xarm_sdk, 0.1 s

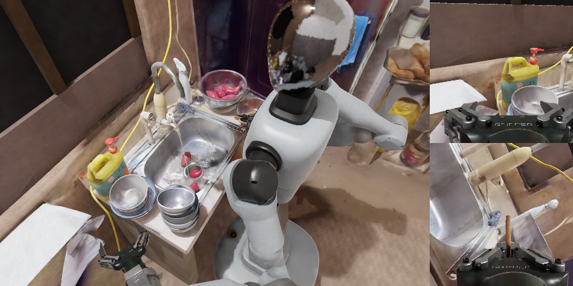R 284 -294 87, 99 1 -12, 12 -44 89, 6. L 300 457 242, 88 -38 -28, -40 -92 -1, 102. Camera -116 578 1039, 33 -54 -77, -86 -51 -1
right.set_servo_cartesian([283.6, -294.2, 87.0, 97.9, -25.8, 87.3])
right.set_gripper_position(51)
left.set_servo_cartesian([300.4, 457.5, 242.2, -177.9, -73.6, -25.5])
left.set_gripper_position(850)

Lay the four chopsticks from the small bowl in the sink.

right.set_servo_cartesian([284.0, -294.0, 83.2, 96.8, -25.9, 87.3])
right.set_gripper_position(0)
